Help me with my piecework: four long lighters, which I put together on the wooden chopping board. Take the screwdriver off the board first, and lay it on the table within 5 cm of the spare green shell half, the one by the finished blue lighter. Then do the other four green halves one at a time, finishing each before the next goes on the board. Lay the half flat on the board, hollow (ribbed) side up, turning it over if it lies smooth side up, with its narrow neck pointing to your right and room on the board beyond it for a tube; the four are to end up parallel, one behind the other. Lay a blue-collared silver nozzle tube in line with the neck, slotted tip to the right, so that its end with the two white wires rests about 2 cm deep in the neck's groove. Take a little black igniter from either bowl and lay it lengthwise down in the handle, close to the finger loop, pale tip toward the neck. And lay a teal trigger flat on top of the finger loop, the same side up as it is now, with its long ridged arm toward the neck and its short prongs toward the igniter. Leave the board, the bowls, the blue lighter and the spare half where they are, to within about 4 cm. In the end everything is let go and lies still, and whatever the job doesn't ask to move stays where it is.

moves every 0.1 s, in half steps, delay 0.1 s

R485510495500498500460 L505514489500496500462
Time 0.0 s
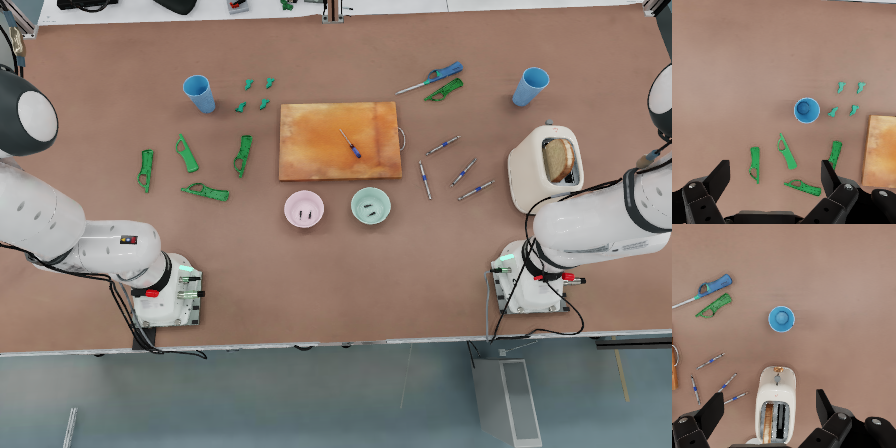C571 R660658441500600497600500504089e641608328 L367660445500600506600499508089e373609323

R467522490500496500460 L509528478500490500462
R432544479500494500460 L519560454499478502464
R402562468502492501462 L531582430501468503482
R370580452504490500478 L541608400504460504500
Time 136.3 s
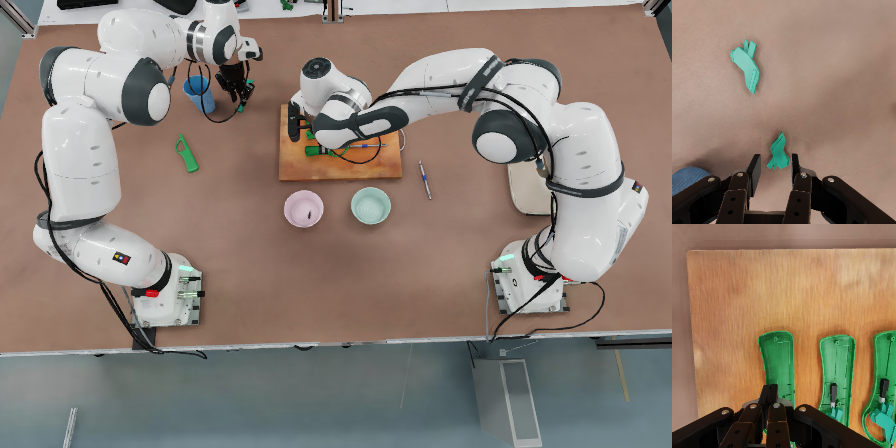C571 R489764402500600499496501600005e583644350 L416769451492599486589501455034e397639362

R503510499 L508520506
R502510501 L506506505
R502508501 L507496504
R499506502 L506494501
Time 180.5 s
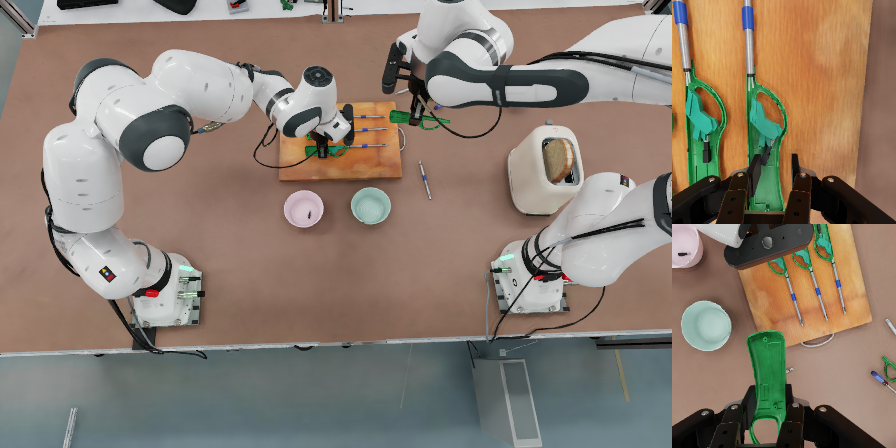C571 R551708391500600500525500597032e637606315 L489768400499600500503500400034e417630340

L497500492
L497500492
L496500491
L496500491
L495500493
L495500493
L494500495
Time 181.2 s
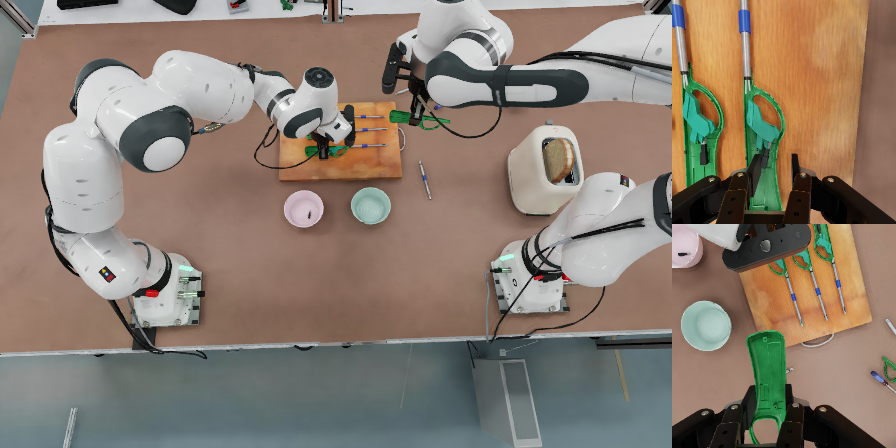C571 R551708391500600500525500597032e637606315 L489768400500600500503500400034e417630340

L494500495
L494500495
L496498496
L495496497
L496494498
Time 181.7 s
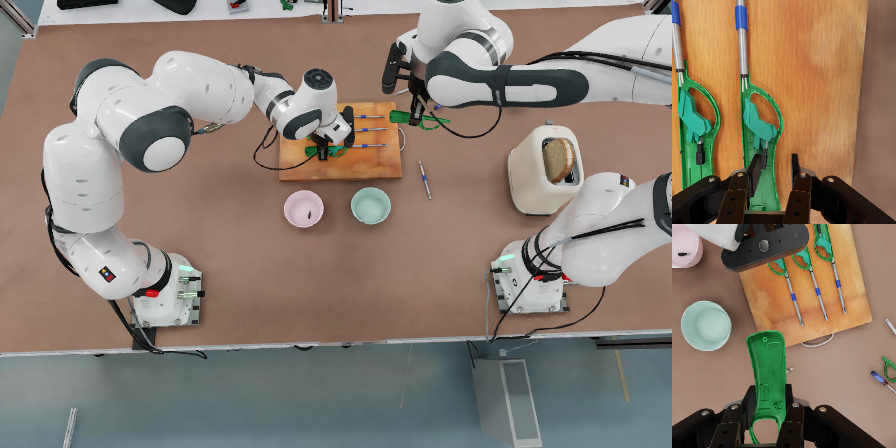C571 R551708391500600500525500597032e637606315 L489769399500600500503500400034e417630340

L498494499
L498492499
L498492499
L498492499
L496494498
L496496498
L496498498
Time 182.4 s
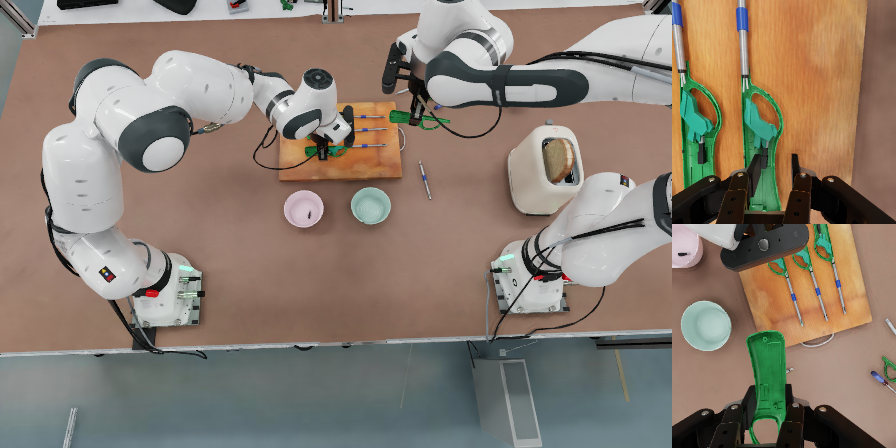C571 R551708391500600500525500597032e637606315 L489768399500600500503500400034e417629340

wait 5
L499498502
L500496504
L500490504
L500484504
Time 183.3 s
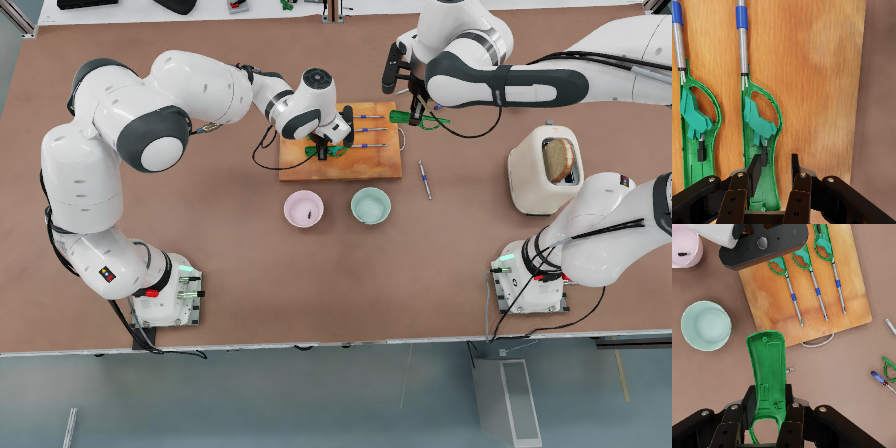C571 R551708391500600500525500597032e637606315 L488768399500600500503500400034e416629339

L501474503
L499466502
L498454499
L499446497
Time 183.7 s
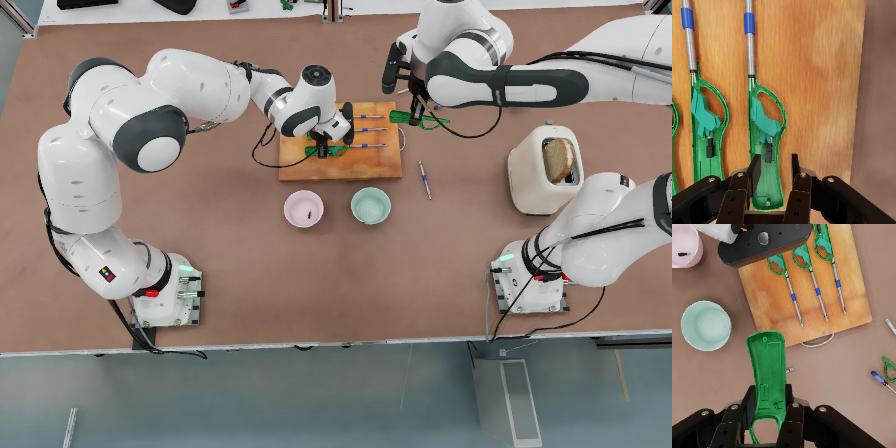C571 R551708391500600500525500597032e637606315 L489765400500600501504501400034e415628338

L489442508497496501500
L478444516497490501500
R487510500500498500490 L450456546496472500500
R473522500500496500490 L426466572496458500500
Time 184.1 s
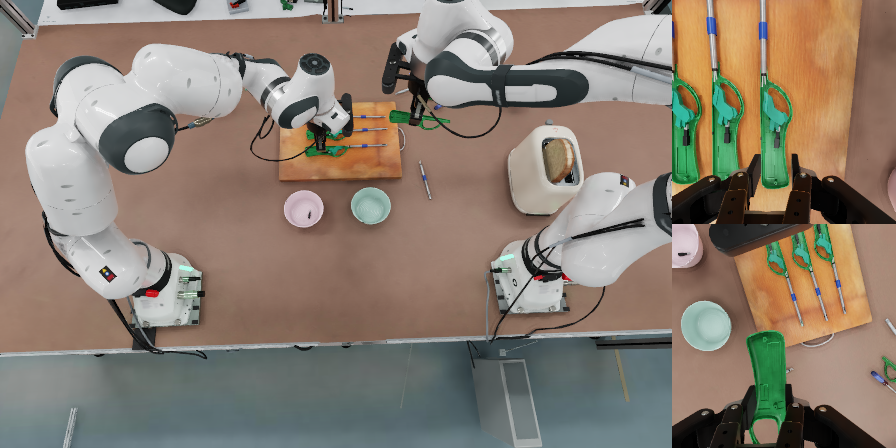C571 R551708391500600499525501597032e636606315 L487757402500600502507502400034e412624337

R442546500500492500490 L398480601494440499500
R414568497503490499490 L383488616495430497500
R382592494501486498490 L381496626495424497500
R361608495502482496490 L383498629496422496500
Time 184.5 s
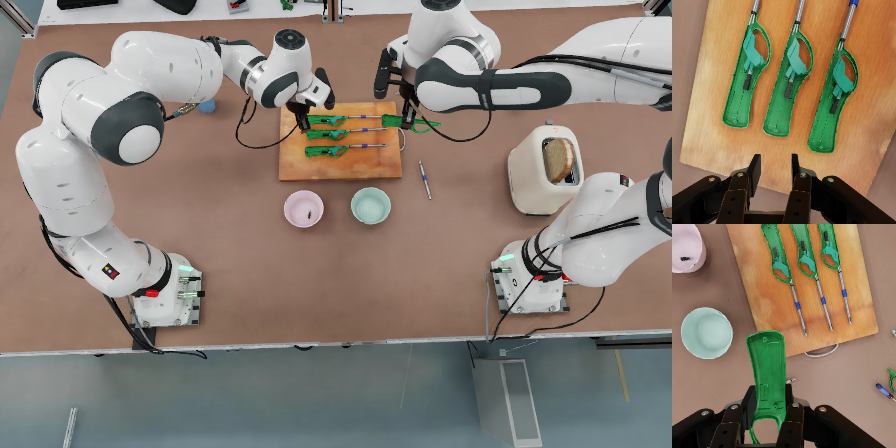C571 R546711391499600499522501597032e632606317 L473753416498600502530503405034e408623338

R350618496502482496490 L391500631494422495500
R345620500502482496490 L399504635494422495500
R345620500501482498490 L402514641494422495500
R344618502501480498490 L404520646496422496500
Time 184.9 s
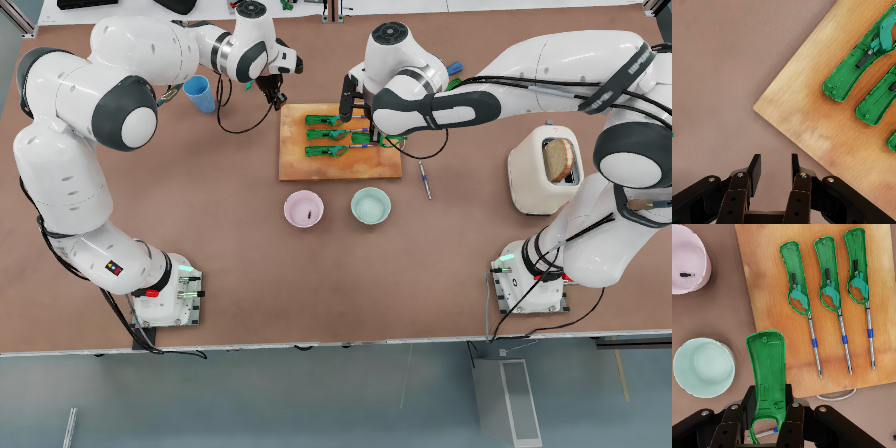C571 R523730389500600499513501599032e610612324 L447751437498600502569503428034e402624344

R351616503503482499490 L408532646496426496500
R356614501503482499490 L414538645496428496500
R376608502502486501490 L430550630496436496500
R392602501502488501490 L442560619496444496500
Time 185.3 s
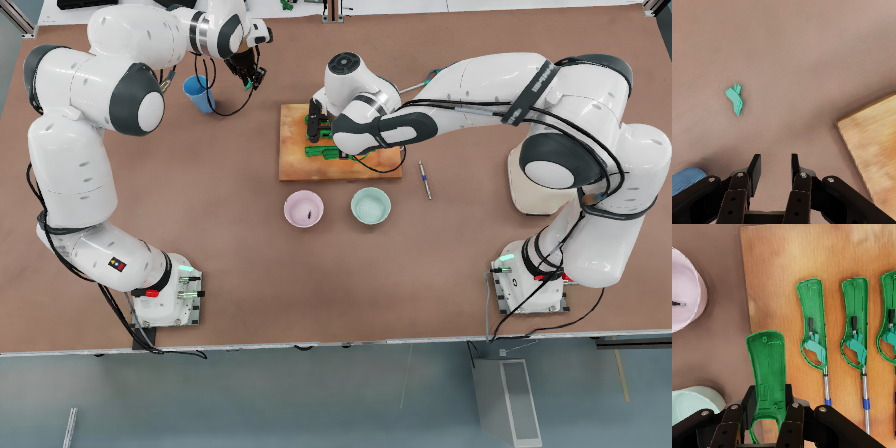C571 R503748388501600499504501600032e591624330 L428751456498600501592502460034e400630353

R422590503502490501490 L466574595496458496500
R446578504502494501490 L485582575497470496500
R467556503 L506578550497484496500
R481536502 L520568532497492496500
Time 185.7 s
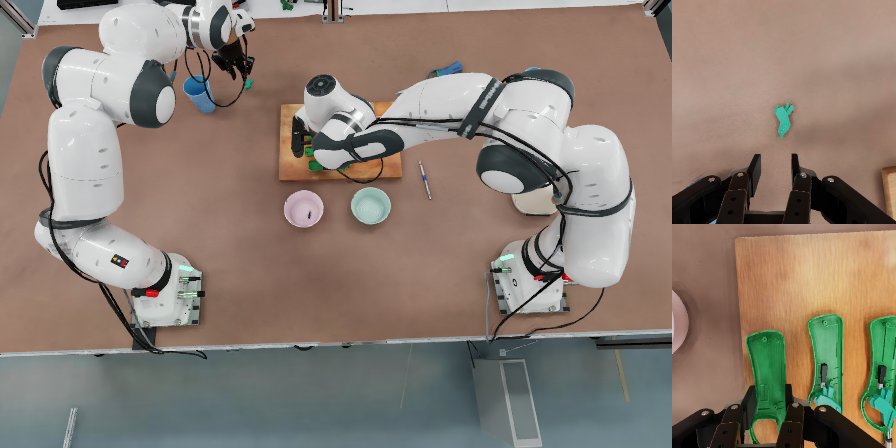C571 R493764388502600499499501600032e579636334 L417759468498600500598502481034e399639361

R487514500 L528546525
R489498499 L528528521
R490492497 L528516521
R493492496 L525514517
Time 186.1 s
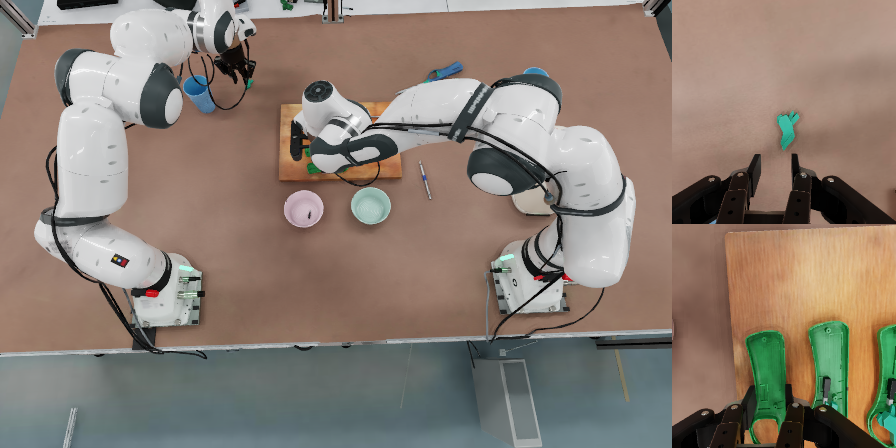C571 R492768389502600500499500600032e577639335 L417765469497600499599502484034e400644365

R493494496 L526514515
R496494496 L524516514
R497494496 L521516513
R499496497 L515514510
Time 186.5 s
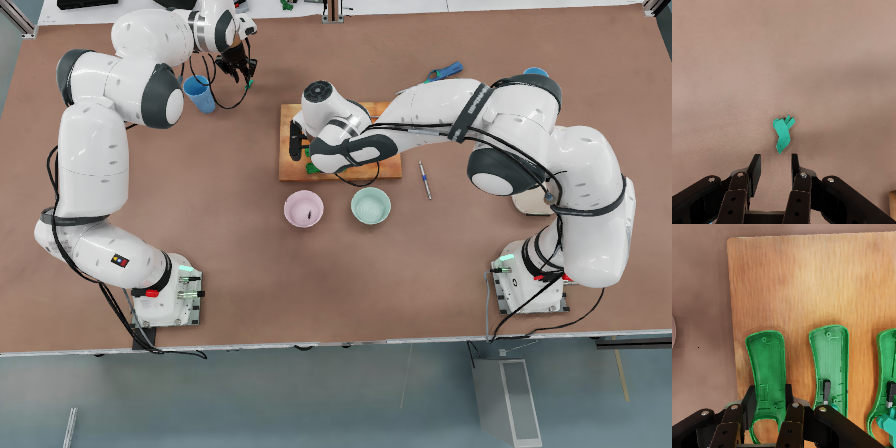C571 R491767388501600500499500600032e577639335 L419765471499600500599501485034e400645365

R501496498 L509508504
R503496499
R503496499 L496496498
R503496499 L495492497
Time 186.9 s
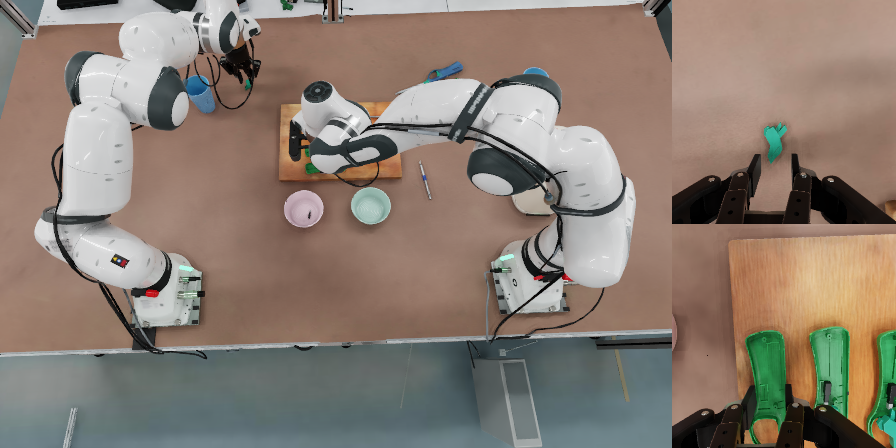C571 R491767388501600500499500600032e577639335 L421767472500600500599500485034e401648366

R503496499 L495494497
R503496499 L496496496
R503496499 L498496495
R503496499 L501498494
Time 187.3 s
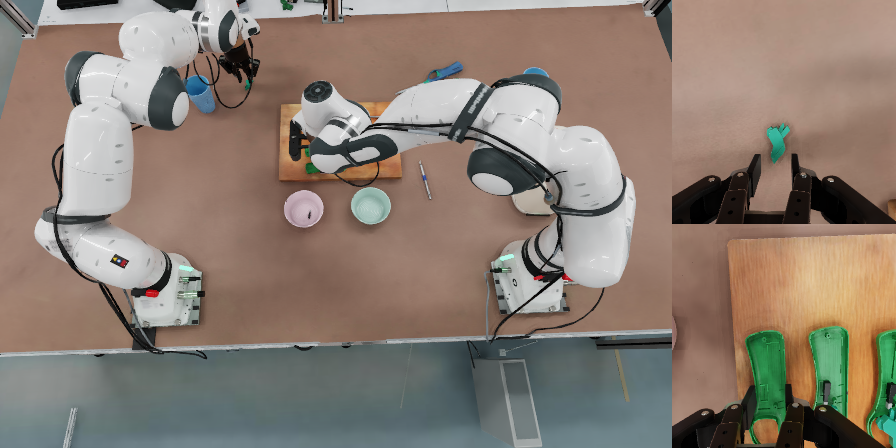C571 R491767388500600500499500600032e577639335 L420767472500600500599500484034e401648366

R504496497 L501498494
R504498497 L501498494
R504500497 L501498494
R504500497 L500498496
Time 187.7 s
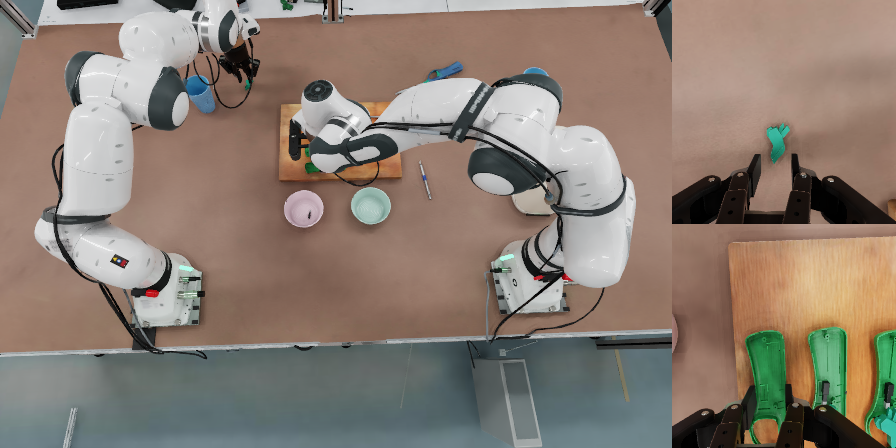C571 R490767388500600500499500600032e577639335 L420767472500600500599500484034e401648366

R505502498 L500498496
R505502498 L500498496
R505500498 L500498496
L500498496
L500496496
L500496496
hold
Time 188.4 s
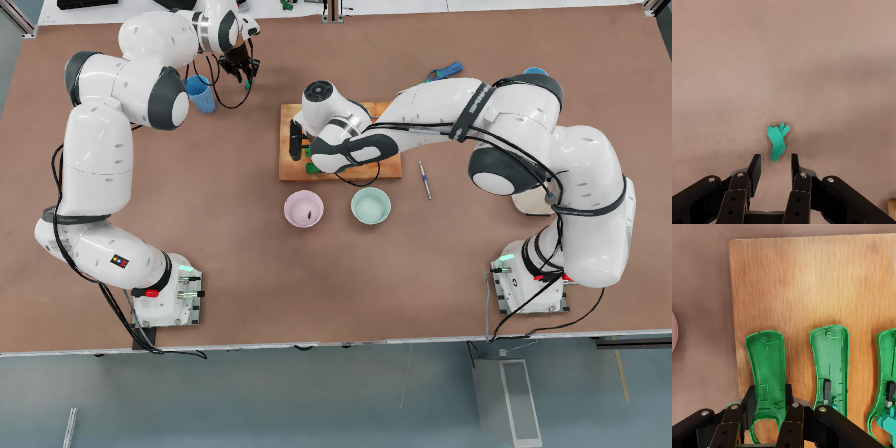C571 R491767388500600500499500600032e577639335 L420766472500600499599500484034e401647366

hold
hold
hold
hold
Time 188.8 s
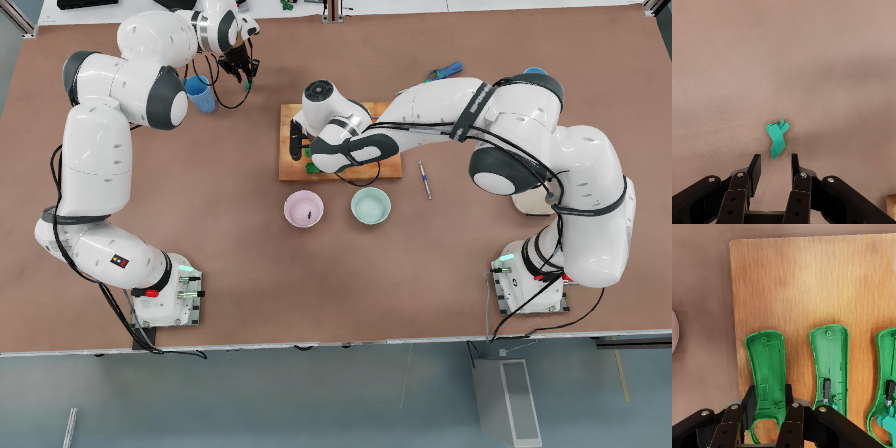C571 R491767388500600500499500600032e577639335 L420766471500600499599500484034e401647366

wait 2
R497504505500502500490
R496506509500506500490
R496506509500506500490
R495506506500506500490
R493506505
R492506503
R492506503
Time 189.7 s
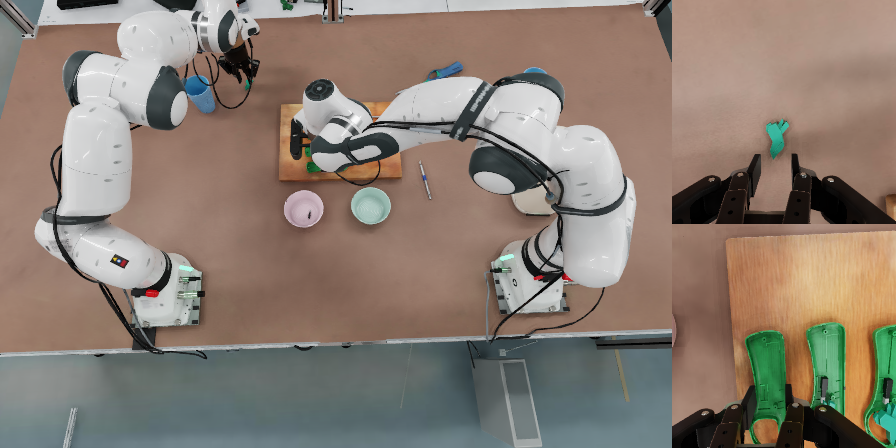C571 R491767389500600500499500600032e578639335 L420766471500600499599500484034e401647366

R492506503
R492506503
R492506503
R492506503500502500518
R492504503500500500518
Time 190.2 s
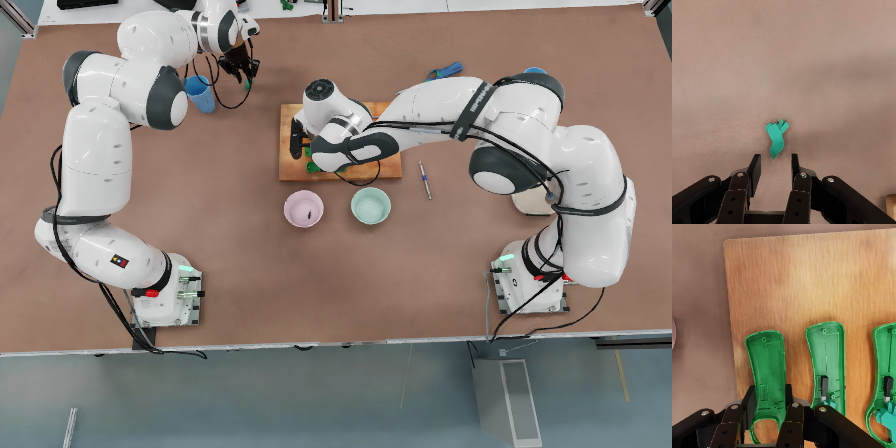C571 R491767389500600499501501600032e578639335 L420766471500600499599500484034e401647366

R494504504500500500518
R496504503500500500511
R497484501
R499464502
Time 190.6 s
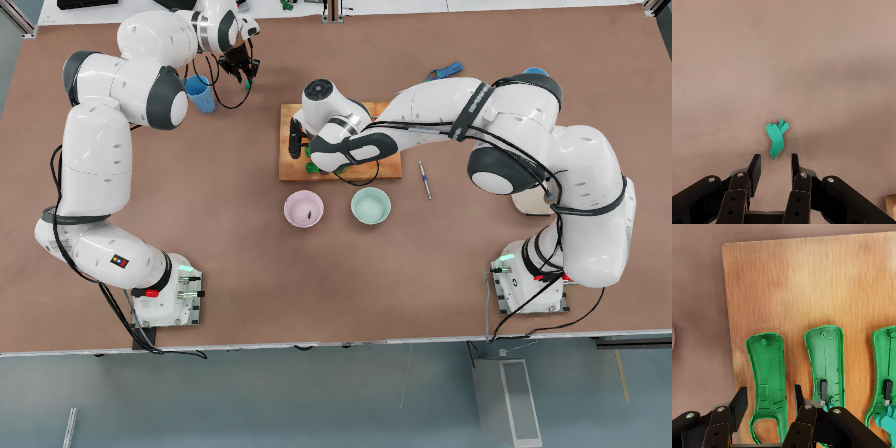C571 R490767389500600499502501600050e577639335 L420766471500600499599500484034e401647366

R516436499500508500500
R536416496500516500500
R587420488501536498480
R633434480501552498480
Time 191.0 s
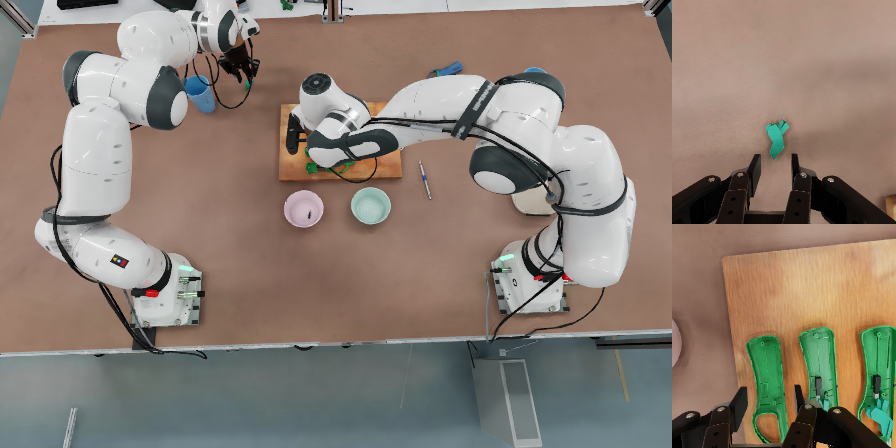C571 R490762390500600499507501600049e579637335 L420766471500600499599500484034e401647366

R683456467501570498481
R710472456502582501500
R724480447502588501500
R727480440501590503500
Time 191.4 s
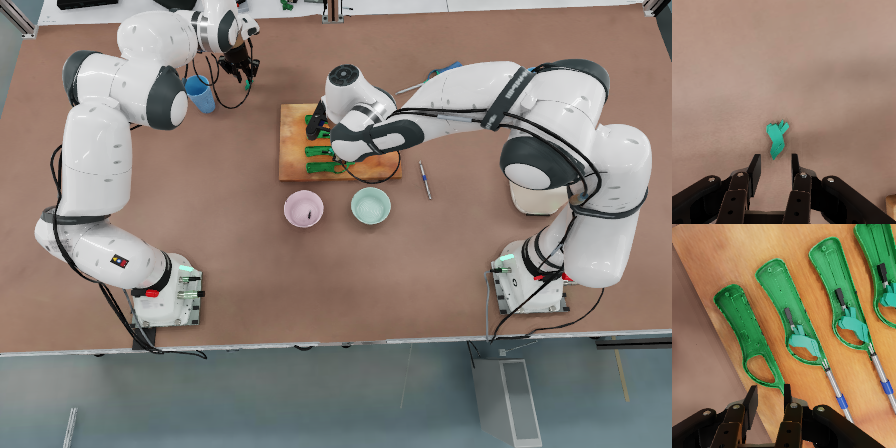C571 R506757390502600500536500593030e587627332 L420766471500600499599500484034e401647366

R726480437500590504500
R722478437502590505500
R710478438502586505500
R699480439502580505500
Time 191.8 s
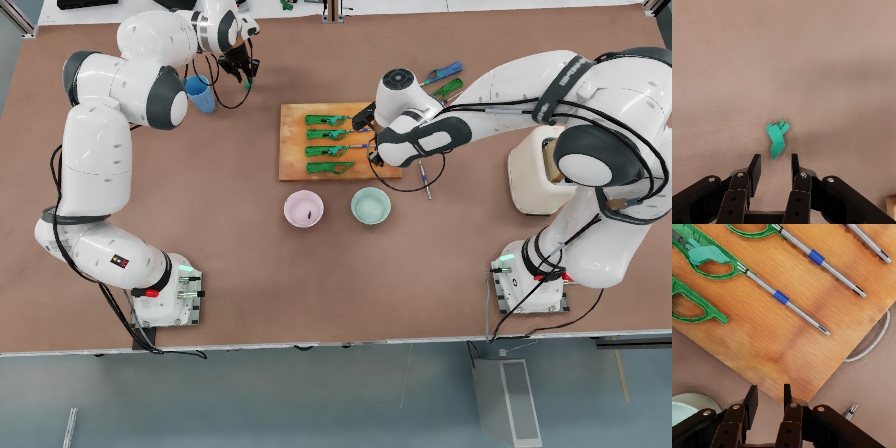C571 R536757387503600499576499565030e602616326 L420766471500600499599500484034e401647366

R673492441504568506500
R650506446504558506500
R608530454504540506500
R577548463502526505500
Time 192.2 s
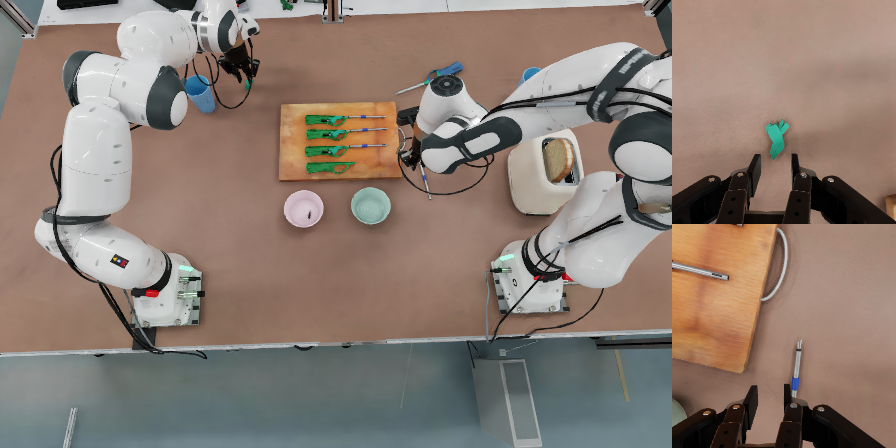C571 R564758382502600499597498526030e619609323 L420766471500600499599500484034e401647366

R543548472503512504500
R524544479
R513532487
R508522488
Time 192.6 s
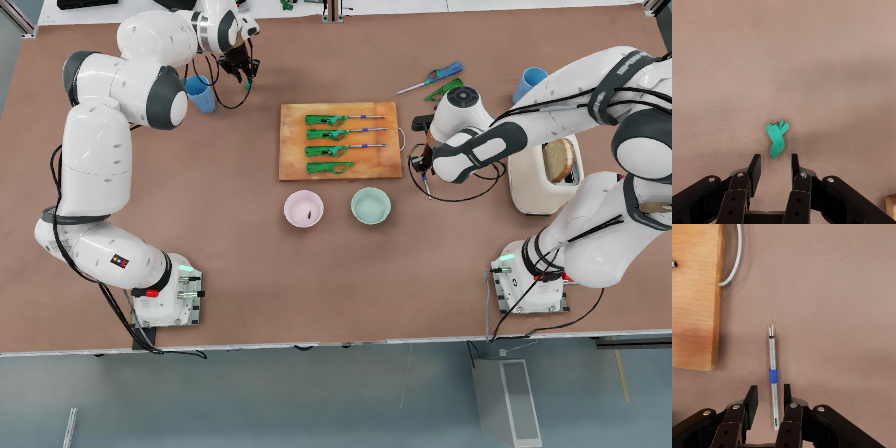C571 R571763380501600499599499516030e620609324 L420766471500600499599500484034e401647366

R506514487502494501500
R504508488501494503500
R504504488503494504500
R505504489501494503500
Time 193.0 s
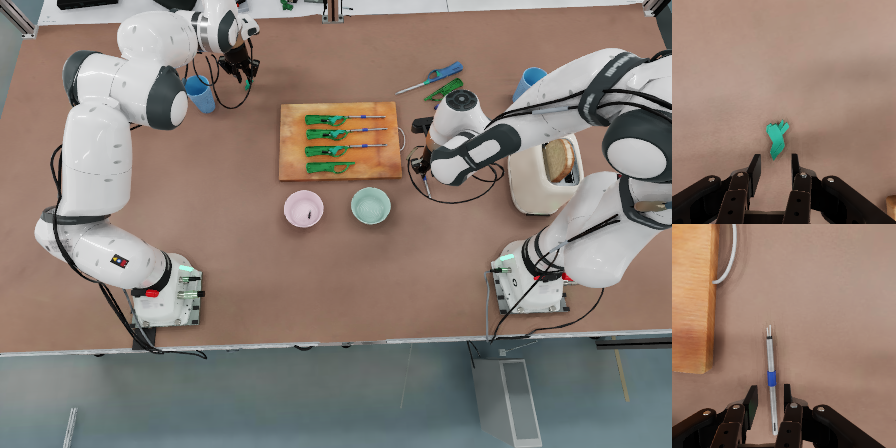C571 R571765379501600499599499516030e618609324 L420766471500600499599500484034e401647366

R508504488
R505502489
R501498494
R499496497
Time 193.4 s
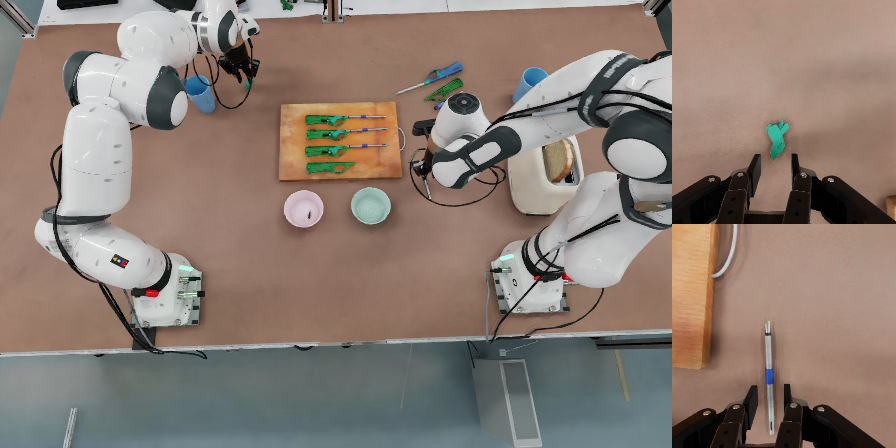C571 R572766378501600500598499518030e618609324 L420766471500600499599500484034e401647366

R498496499
R498496499
R498496499
R498496499
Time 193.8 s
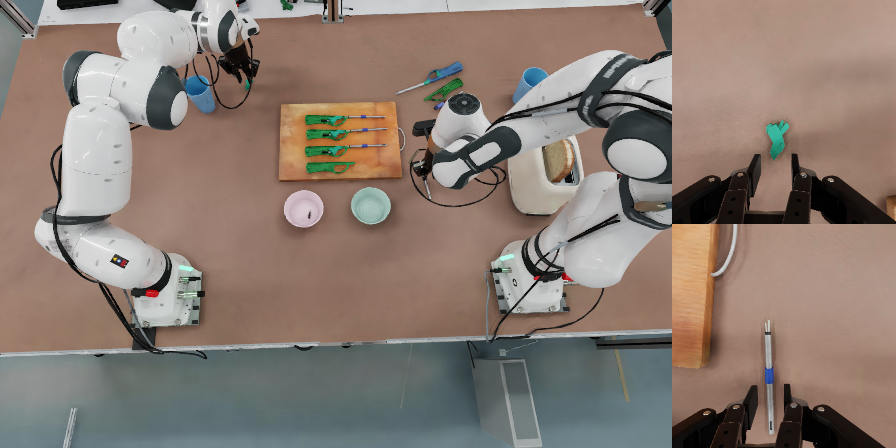C571 R572766378501600500598500518030e618609324 L420766471500600499599500484034e401647366

R498496499
R498496499
R498496499
R498496499
R498496499
R498496499
R498496499
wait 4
R504500497
R496516504
R487532513
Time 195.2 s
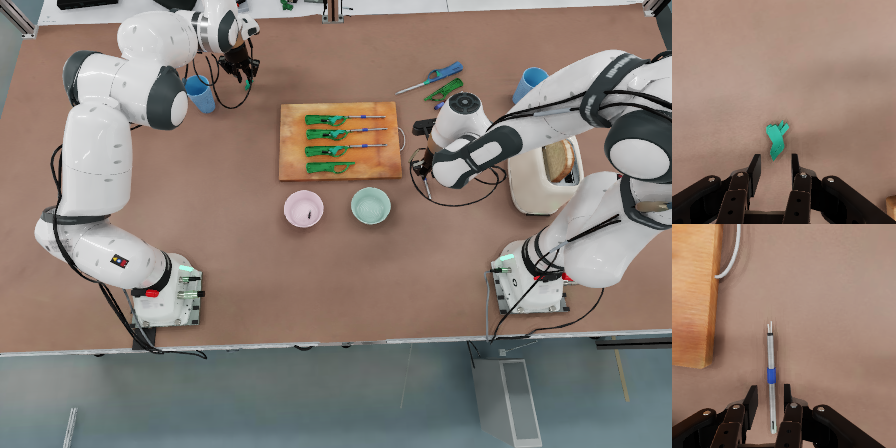C571 R571766378500600500598500518030e618609324 L420766471500600500599500484034e401647366

R486542515
R489554521
R495550527505500494500
R501544530505500494500
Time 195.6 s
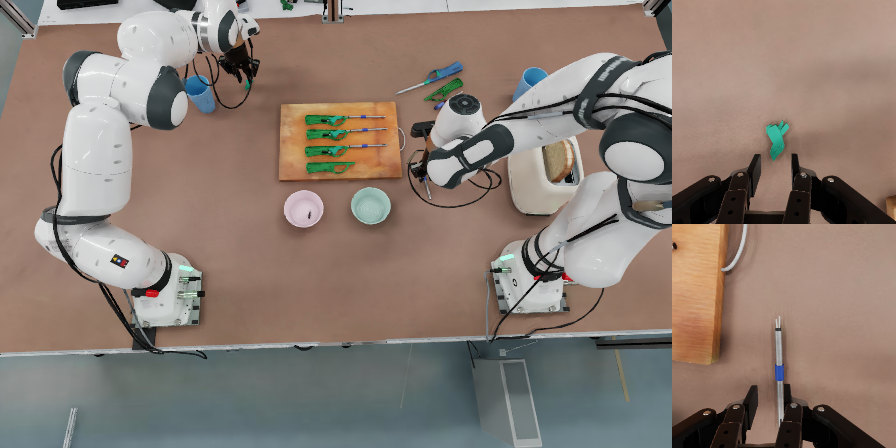C571 R569767377497600498598503518030e616610324 L420766471500600500599500484034e401647366

R502534528504500493500
R502526528
R501522525
R502520523
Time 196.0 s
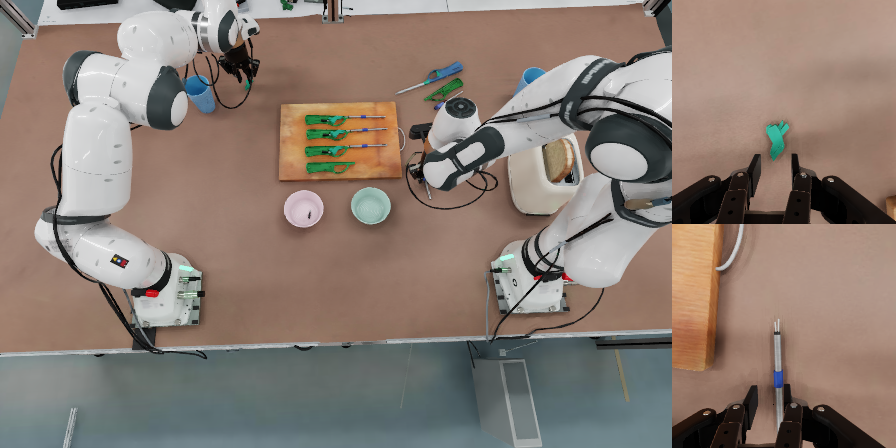C571 R569770378499600499598502518030e612611325 L420766471500600500599500484034e401647366

R503520521
R502518514
R503514508501500498470
R501506503501500498470
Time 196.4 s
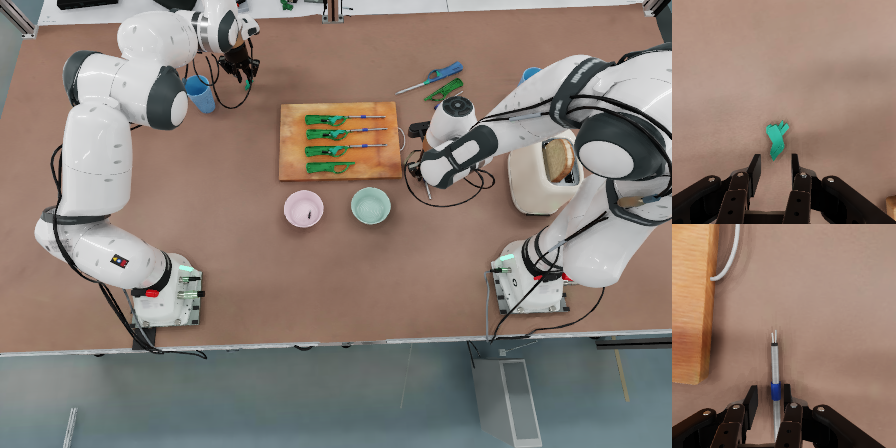C571 R569771380500600499598500518030e610612327 L420766471500600500599500484034e401647366

R498500499502500501471
R499494497501500503487
R500492496501500503491
R501494494499500502491
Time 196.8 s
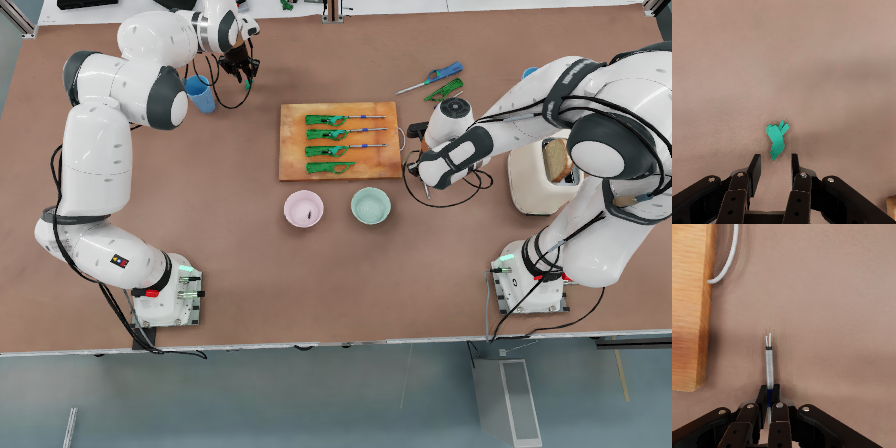C571 R569773381501600500598499518009e608613328 L420766471500600500599500484034e401647366

R501476494499500502491
R501458494
R496420496499496502491
R490384493499490502491
R462374495497470501491
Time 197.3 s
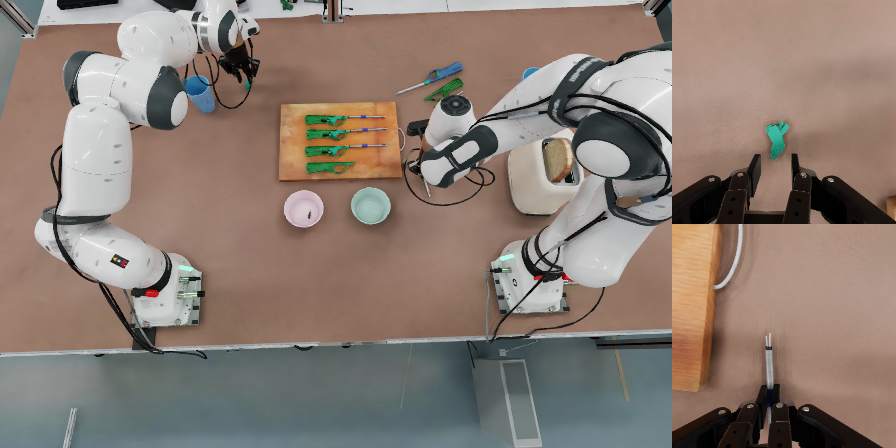C571 R569770382501600501598499520009e611612327 L420766471500600500599500484034e401647366

R439378496496450503491
R405414506497420501491
R383452519500396500491
R367482529502380496491
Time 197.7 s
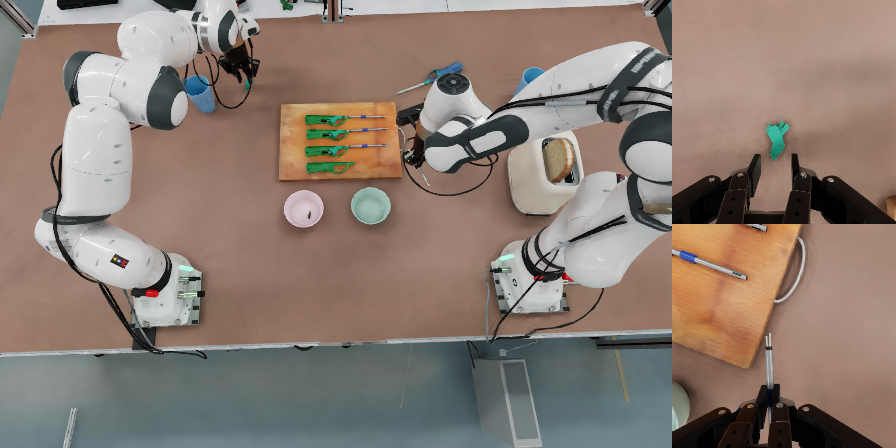C571 R561755383498600500592502540009e622608322 L420766471500600500599500484034e401647366

R355504534501374494491
R359518536502380492491
R364524539500388491491
R385536538500404491491
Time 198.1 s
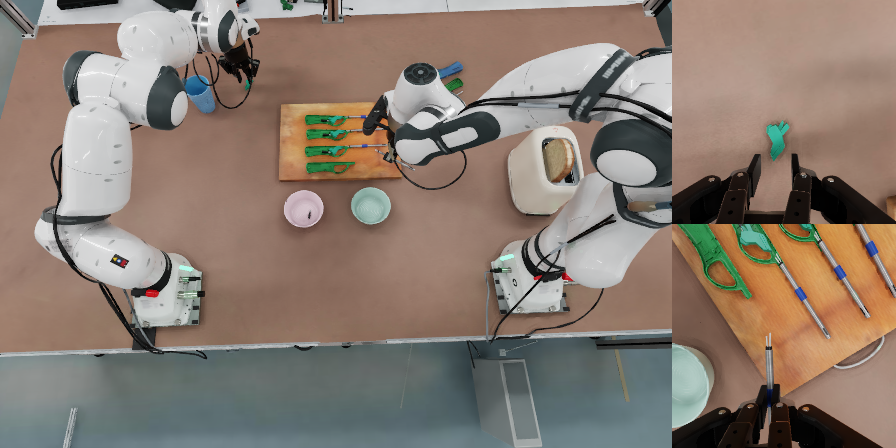C571 R539751386497600501544501590009e611612324 L420766471500600500599500484034e401647366

R402542538499418493491
R433556531498444495491
R460566522498464495491
R479560514498482495491
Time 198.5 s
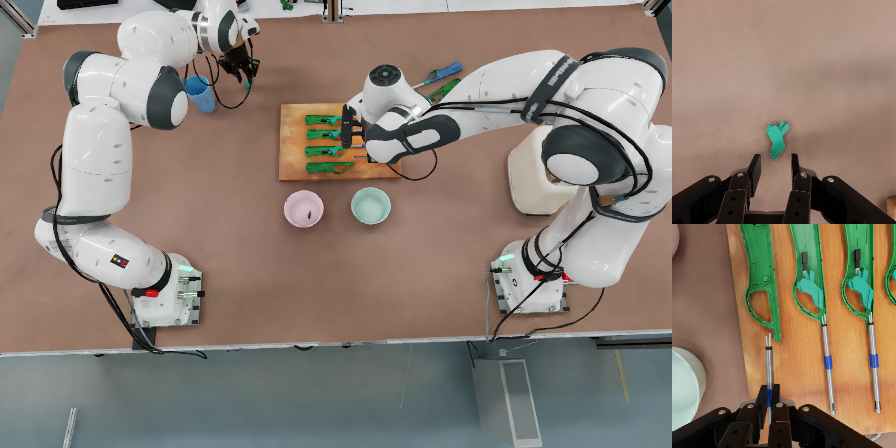C571 R525756390499600501504500600009e598618329 L420766471500600500599500484034e401647366

R490550511499492497491
R491530509
R492512507
R494502508
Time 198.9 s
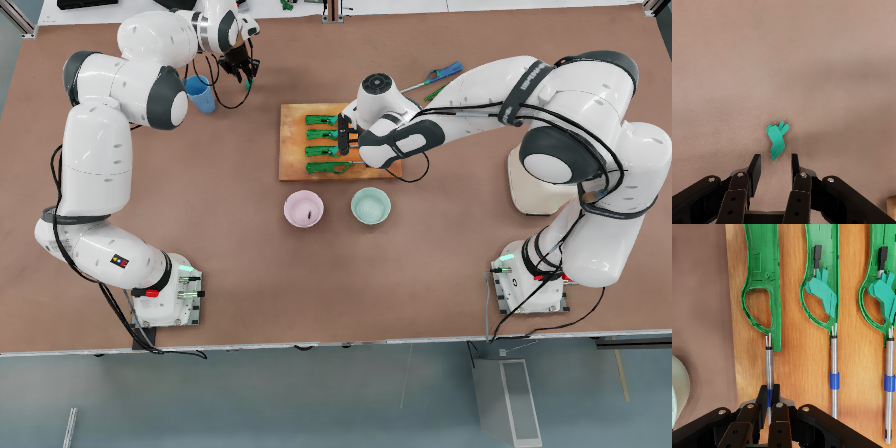C571 R524764390500600500499500600009e593623331 L420766471500600500599500484034e401647366

R492498507
R495498506
R496500504
R496500503
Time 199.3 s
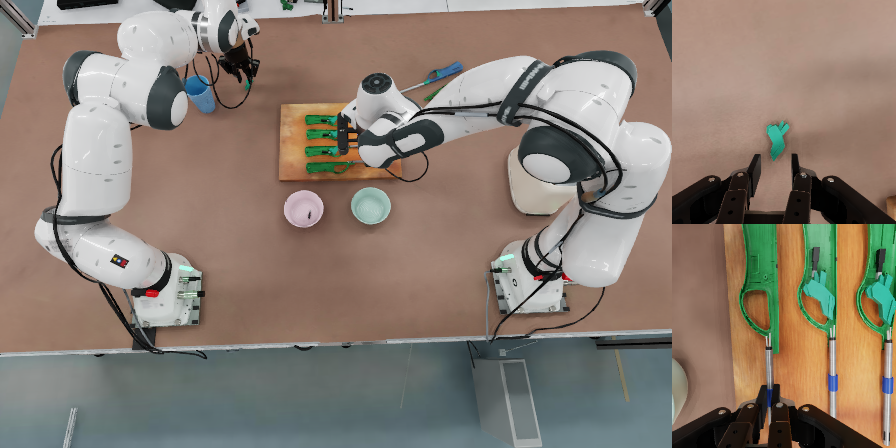C571 R524764391500600500498500600009e593623332 L420766471500600500599500484034e401647366

hold
hold
hold
hold
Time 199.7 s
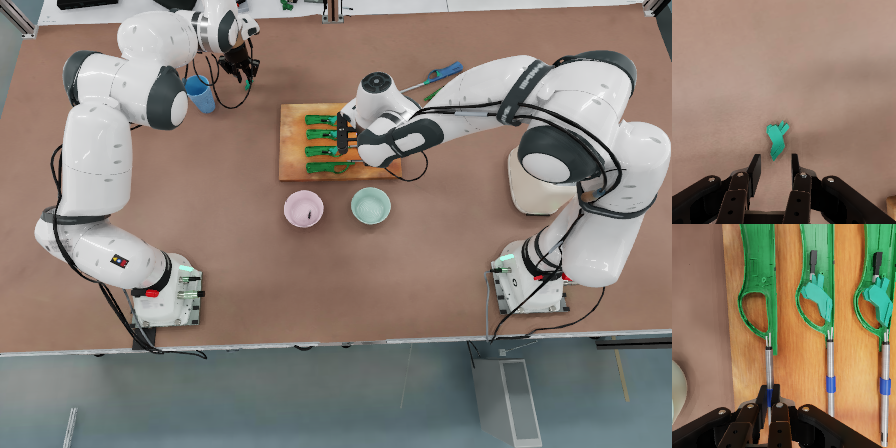C571 R523764391500600500498500600009e593623332 L420766471500600500599500484034e401647366

hold
hold
hold
hold
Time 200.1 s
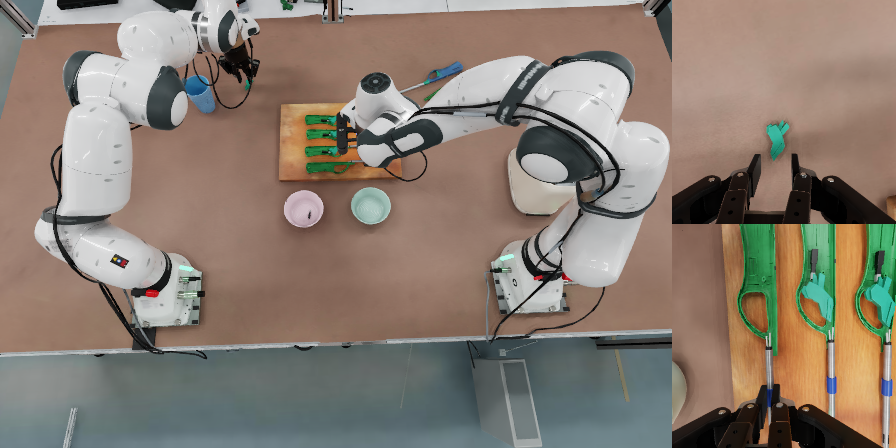C571 R523764391500600500498500600009e593623332 L420766471500600499599500484034e401647366

R503506504
R505514507
R504514506
R502510505
R498506504
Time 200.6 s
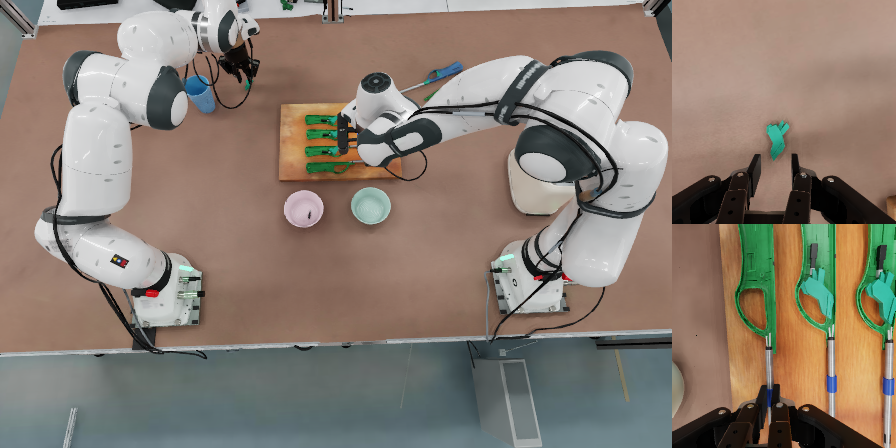C571 R524765392501600499499501600009e592624332 L420766471500600499599500484034e401647366

R496502503
R496502503
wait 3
R499500502502498501516
R500500500500498500516
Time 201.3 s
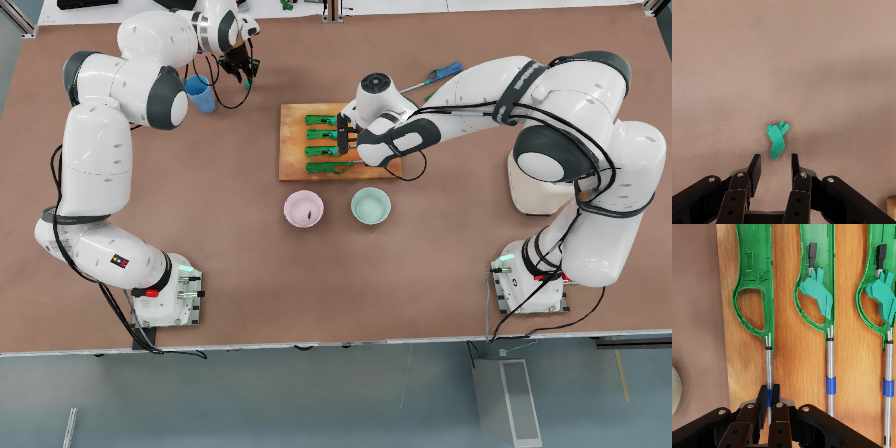C571 R524766392500600500498500600009e592624333 L420766471500600499599500484034e401647366

R500500500500498500516
R500500500500500500507
R500482500
R500464500
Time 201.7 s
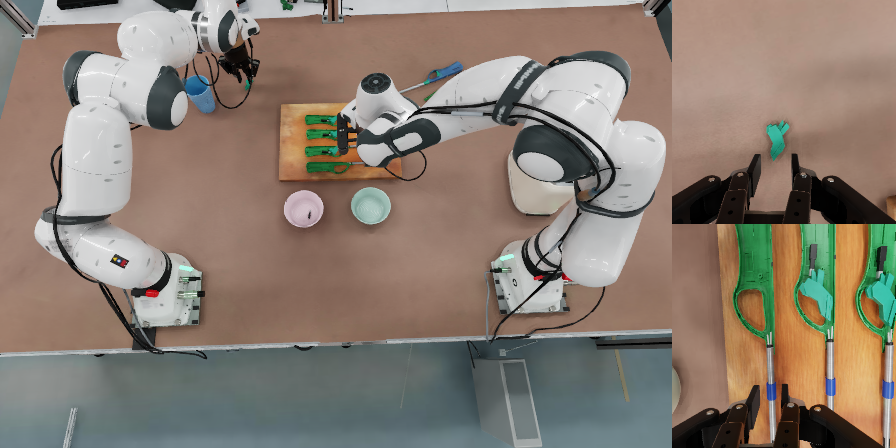C571 R524766392500600500498500600025e592624333 L420766471500600499599500484034e401647366

R490436488500490500500
R482412473500480500500
R456406440499452497500
R435410411502430496500
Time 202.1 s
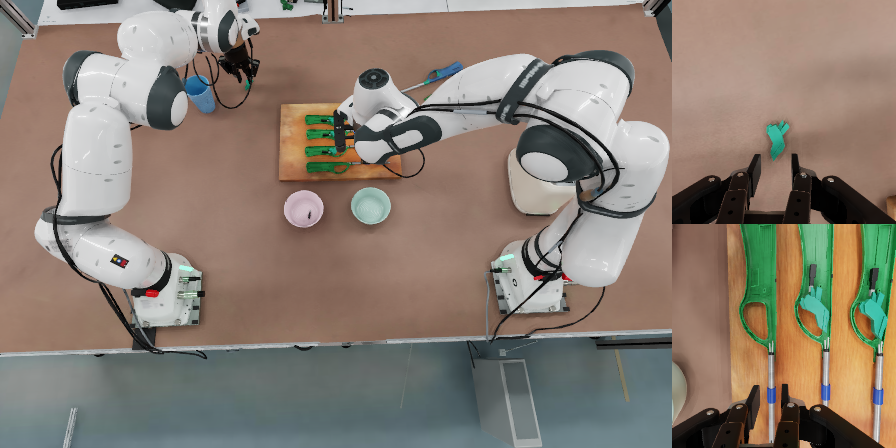C571 R521762392499600500495500600025e593623332 L420766471500600499599500484034e401647366

R413430384502408496500
R399452371504394496500
R393474370505388494500
R392488376505386494500
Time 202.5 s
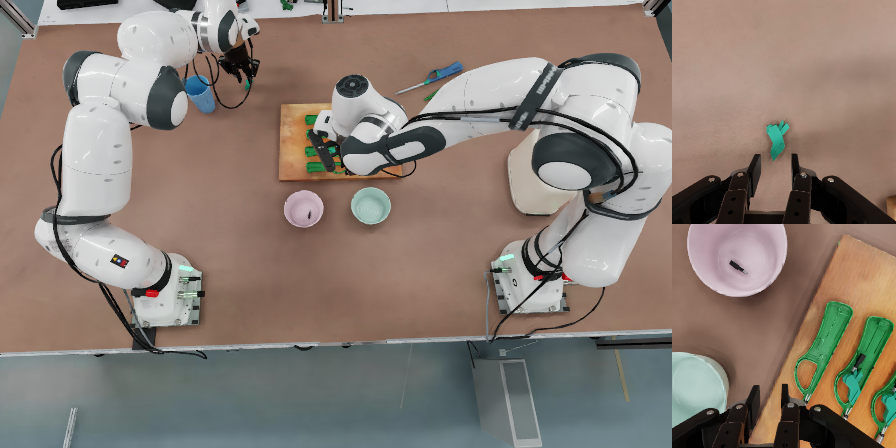C571 R505751375497600498449500586025e594621328 L420766471500600499599500484034e401647366

R397506392507394495500
R401520408507400495500
R413536427508414493500
R422544441508424493500
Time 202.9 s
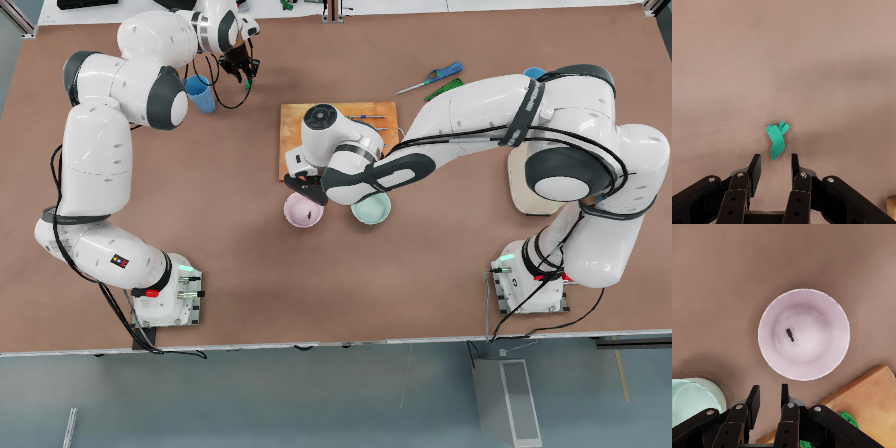C571 R489750355497600497412499547025e589624325 L420766471500600499599500484034e401647366

R441552461508444493500
R457558474507458495500
R475552492507474495500
R487544503507484495500
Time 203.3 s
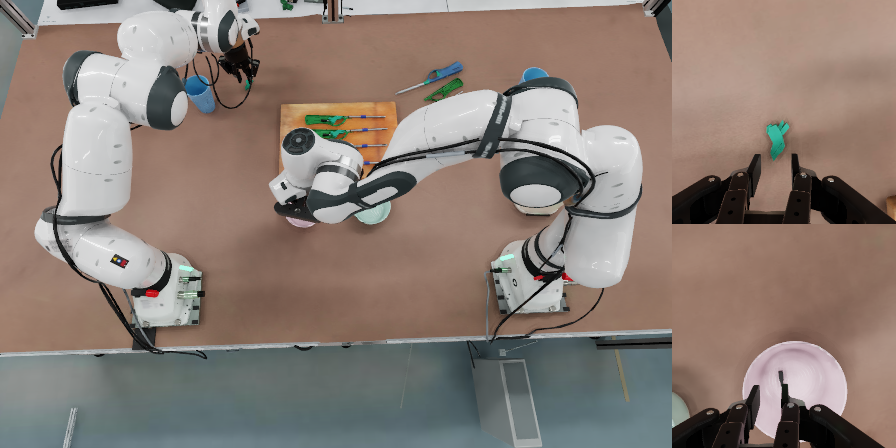C571 R480758347499600496402499521025e581631326 L420766471500600499599500484034e401647366

R493524510508492497500
R496510509508494497500
R497500510510496498500
R498494508510496498500
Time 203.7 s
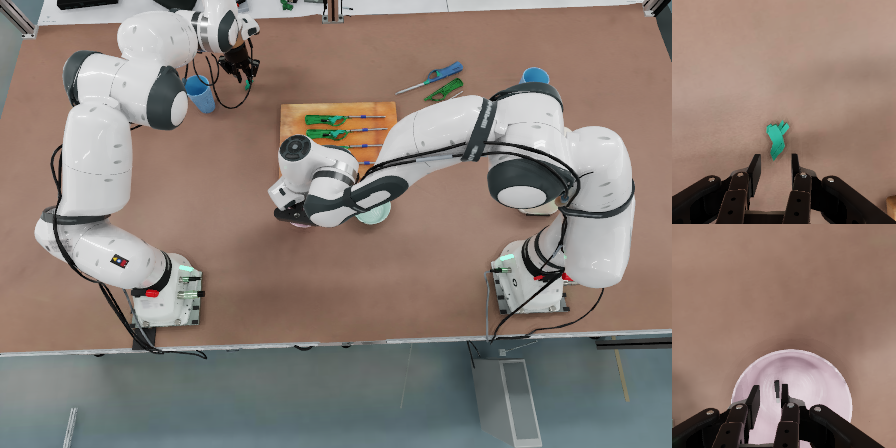C571 R479763346499600496402500517025e578634327 L420766471500600499599500484034e401647366

R501496507508496497500
R501496507508496497500
R502496505508498497500
hold
